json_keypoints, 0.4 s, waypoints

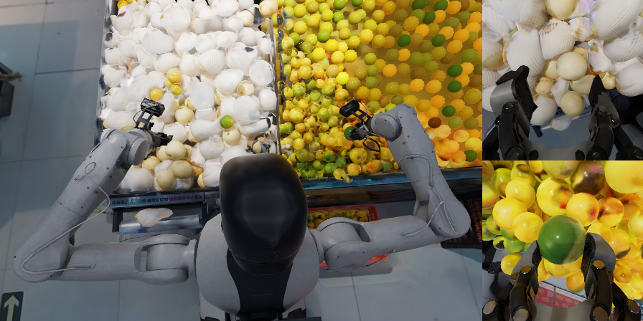R 409 -446 145, 24 14 -96, 50 -87 0, 53. L 421 289 270, 50 -14 -85, -40 -91 -8, 67. Camera 22 31 1172, 29 -2 -96, -9 -100 -1
{"right": {"points": [380.6, -462.5, 260.6, 390.6, -414.1, 145.4, 427.0, -477.1, 145.0]}, "left": {"points": [361.2, 306.6, 372.0, 403.8, 249.7, 266.0, 438.8, 329.2, 273.2]}}

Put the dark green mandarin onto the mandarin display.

{"right": {"points": [380.7, -463.8, 260.8, 387.2, -409.6, 145.5, 430.3, -484.7, 145.1]}, "left": {"points": [361.2, 306.5, 372.0, 403.6, 249.3, 265.9, 439.0, 329.6, 273.2]}}
